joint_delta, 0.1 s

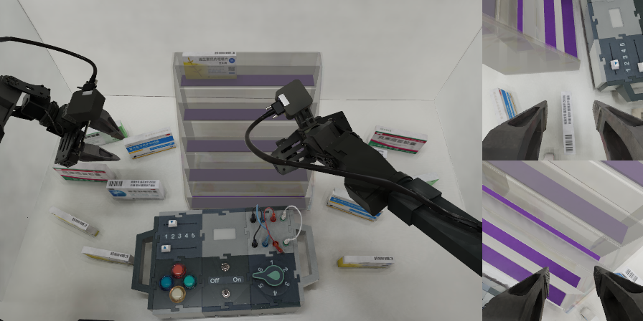R joints 30 -2 25 -18 28 8, 407 -86 262, 60 22 -77, 53 -83 18, 42. L joints 16 11 9 -38 83 120, 386 274 253, 2 -62 -78, -100 6 -7, 42. Camera 14 7 862, 49 2 -87, 3 -100 0

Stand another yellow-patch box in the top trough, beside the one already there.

R526498454589534346501 L521480576546458538501
